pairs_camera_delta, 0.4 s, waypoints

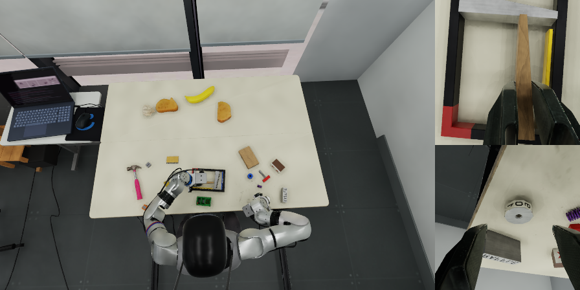R 223 268 1022, 34 15 93, -47 -83 31, 59. L -82 187 1073, 50 26 82, 3 95 -32, 13. Camera 1104, 0 -35 -94

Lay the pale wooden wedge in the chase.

R: position x=+0 y=+0 z=+0 | L: position x=-4 y=+4 z=+11 rotation rx=-0.1 ry=-0.2 rz=+0.4 grip=-13
